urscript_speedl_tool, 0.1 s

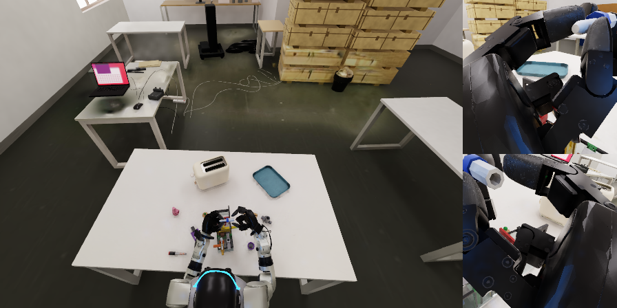R 7 864 359, -97 -18 -16, -9 -33 94, 26, tips 5 67 131, 3 102 127, -40 44 61. L -39 869 354, 84 -54 -12, 7 32 -94, 8, tips -1 -80 128, 0 -91 130, -41 -42 56. Camera 1088, 0 74 67, 100 0 0

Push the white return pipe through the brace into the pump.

speedl(in_tool([0.000, 0.000, 0.000, 0.01, 0.02, 0.02]), a=5) # right
rq_move(177) # right
set_thumb([0.000, 0.000, 0.000]) # right
set_index([0.000, 0.000, 0.000]) # right
set_middle([0.000, 0.000, 0.000]) # right
speedl(in_tool([0.000, 0.000, 0.000, 0.00, 0.00, 0.00]), a=5) # left
rq_move(255) # left
set_thumb([0.000, 0.000, 0.000]) # left
set_index([0.000, 0.000, 0.000]) # left
set_middle([0.000, 0.000, 0.000]) # left
